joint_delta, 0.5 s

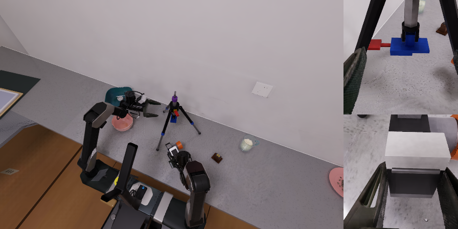R joints 36 101 -16 -53 4 -19, 270 -107 90, 58 56 -59, 77 -62 16, 42. L joints -12 117 -65 -47 -58 9, 442 92 236, 30 -95 -7, -95 -30 0, 85. Camera -161 -277 1152, 54 24 -81, 41 -91 0

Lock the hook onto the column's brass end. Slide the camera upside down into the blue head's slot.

R574524495396346603458 L466533489489541506501
